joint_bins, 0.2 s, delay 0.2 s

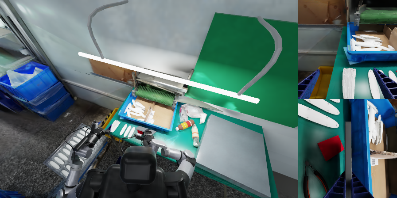R joints -47 -37 47 -135 -14 90 -97, 425 -30 95, 72 31 -62, 69 -22 69, 10. L joints 8 41 27 -135 59 48 92, 442 312 189, 93 -27 -26, -28 -96 2, 103. Camera -44 -63 1120, 64 1 -77, 3 -100 2

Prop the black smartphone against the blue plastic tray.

120 123 102 150 79 133 116 0 128 128 128 128 128 128 128 255
